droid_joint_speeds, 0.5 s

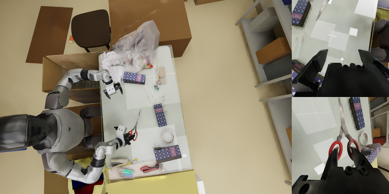R joints -48 -41 46 -26 3 77 28, 324 -88 111, 56 20 -81, 81 -31 49, 32. L joints -15 62 -5 -4 -15 21 -75, 243 182 111, 14 -63 -77, -97 -25 2, 81. Camera 428 -10 933, 2 19 -98, 99 -12 0

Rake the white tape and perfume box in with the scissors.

[-0.77, -0.07, 0.89, 0.64, -0.24, 0.08, -0.03, 1.00, 0.01, 0.02, 0.00, 0.01, -0.02, -0.01, 0.01, 0.00]
